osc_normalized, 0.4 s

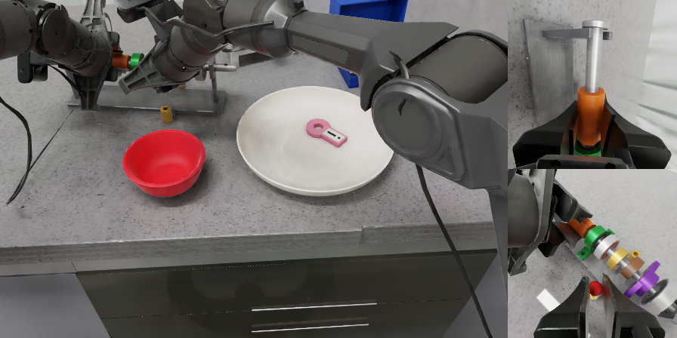R 444 87 84, 53 46 -71, 65 -76 0, 14. L 504 167 71, 71 -12 -70, 69 -11 72, 24. Camera -133 -34 480, 69 -1 -72, -4 -100 -2

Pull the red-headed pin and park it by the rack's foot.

[-0.005, -0.004, -0.052, 0.000, 0.000, 0.000, 1.00, 0.000, 0.000, 0.000, 0.000, 0.000, 0.000, 1.00]
